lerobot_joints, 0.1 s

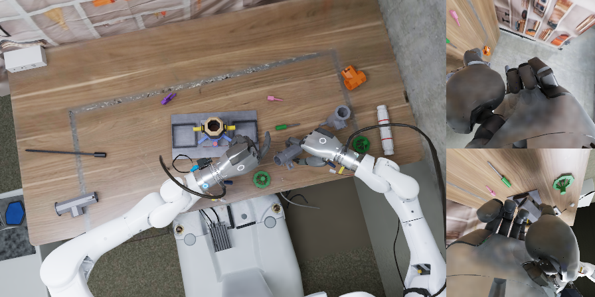R joints -80 -58 16 -103 -22 42 19, 432 -246 149, 10 44 -89, -94 -24 -23, 37, tips -51 -135 240, -50 -186 240, -11 -127 172, 11 -127 167, 23 -134 139. L joints -15 55 98 -125 79 14 10, 482 -111 292, 82 -35 -45, 4 -75 66, 61, tips -80 130 220, -81 206 221, -32 148 127, -13 151 125, 2 166 111. Camera 290 20 1384, 16 -3 -99, -21 -98 0
{"right_j1.pos": -80.5, "right_j2.pos": -57.8, "right_j3.pos": 16.0, "right_j4.pos": -103.4, "right_j5.pos": -22.1, "right_j6.pos": 41.5, "right_j7.pos": 19.0, "right_grip.pos": 39, "right_thumb_x.pos": -51.5, "right_thumb_y.pos": -135.4, "right_thumb_z.pos": 239.8, "right_index_x.pos": -50.0, "right_index_y.pos": -186.1, "right_index_z.pos": 239.8, "right_middle_x.pos": -10.8, "right_middle_y.pos": -127.2, "right_middle_z.pos": 172.5, "right_ring_x.pos": 10.7, "right_ring_y.pos": -126.6, "right_ring_z.pos": 166.7, "right_little_x.pos": 22.8, "right_little_y.pos": -133.9, "right_little_z.pos": 139.4, "left_j1.pos": -14.5, "left_j2.pos": 54.9, "left_j3.pos": 98.3, "left_j4.pos": -125.5, "left_j5.pos": 79.3, "left_j6.pos": 14.0, "left_j7.pos": 10.5, "left_grip.pos": 64, "left_thumb_x.pos": -80.0, "left_thumb_y.pos": 130.5, "left_thumb_z.pos": 220.3, "left_index_x.pos": -80.7, "left_index_y.pos": 206.0, "left_index_z.pos": 221.2, "left_middle_x.pos": -32.0, "left_middle_y.pos": 147.9, "left_middle_z.pos": 127.4, "left_ring_x.pos": -13.1, "left_ring_y.pos": 150.7, "left_ring_z.pos": 125.4, "left_little_x.pos": 1.9, "left_little_y.pos": 165.8, "left_little_z.pos": 111.3}

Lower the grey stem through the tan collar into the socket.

{"right_j1.pos": -76.1, "right_j2.pos": -56.1, "right_j3.pos": 12.5, "right_j4.pos": -100.1, "right_j5.pos": -18.7, "right_j6.pos": 43.3, "right_j7.pos": 16.9, "right_grip.pos": 0, "right_thumb_x.pos": -51.5, "right_thumb_y.pos": -135.4, "right_thumb_z.pos": 239.8, "right_index_x.pos": -50.0, "right_index_y.pos": -186.2, "right_index_z.pos": 239.8, "right_middle_x.pos": -10.8, "right_middle_y.pos": -127.2, "right_middle_z.pos": 172.5, "right_ring_x.pos": 10.7, "right_ring_y.pos": -126.6, "right_ring_z.pos": 166.7, "right_little_x.pos": 22.8, "right_little_y.pos": -133.9, "right_little_z.pos": 139.4, "left_j1.pos": -17.2, "left_j2.pos": 53.5, "left_j3.pos": 98.6, "left_j4.pos": -123.8, "left_j5.pos": 82.8, "left_j6.pos": 9.6, "left_j7.pos": 12.0, "left_grip.pos": 64, "left_thumb_x.pos": -80.0, "left_thumb_y.pos": 130.5, "left_thumb_z.pos": 220.3, "left_index_x.pos": -80.8, "left_index_y.pos": 206.1, "left_index_z.pos": 221.2, "left_middle_x.pos": -32.0, "left_middle_y.pos": 147.9, "left_middle_z.pos": 127.4, "left_ring_x.pos": -13.1, "left_ring_y.pos": 150.7, "left_ring_z.pos": 125.3, "left_little_x.pos": 1.9, "left_little_y.pos": 165.8, "left_little_z.pos": 111.3}
